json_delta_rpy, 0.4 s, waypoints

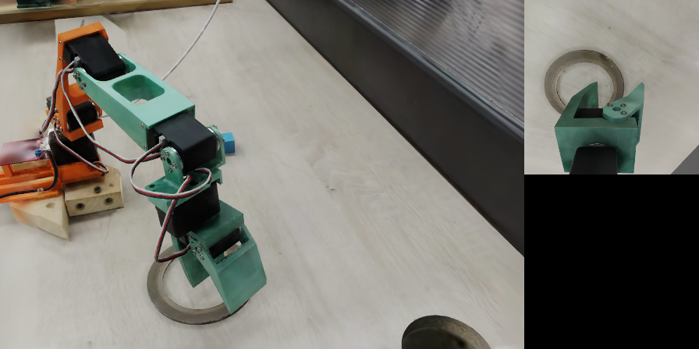R 119 -188 31, 4 -7 -100, 54 -84 8, 43. Camera 94 -456 367, 17 75 -63, 97 -22 0

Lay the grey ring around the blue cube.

{"arm": {"position": {"x": 0.0, "y": 0.0, "z": -4.0}, "rotation": {"roll": 0.0, "pitch": 0.0, "yaw": 0.1}, "grip": 0.50}}
